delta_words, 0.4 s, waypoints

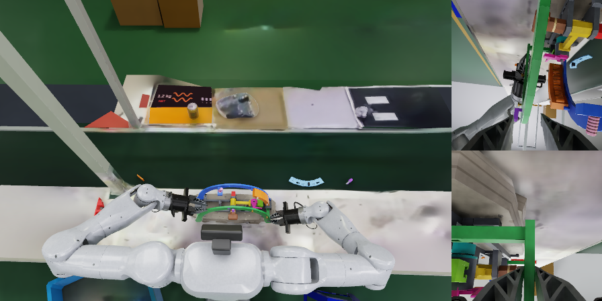R 174 1230 387, -87 50 2, -2 0 -100, 7. L -108 1065 392, 90 43 -2, -3 11 99, 22. Camera 1317, -2 85 53, 100 2 0

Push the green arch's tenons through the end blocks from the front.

R right 0 close 7 L left 72 down 88 away 2 tipaway 5 cw 3 tipleft 27 open 1
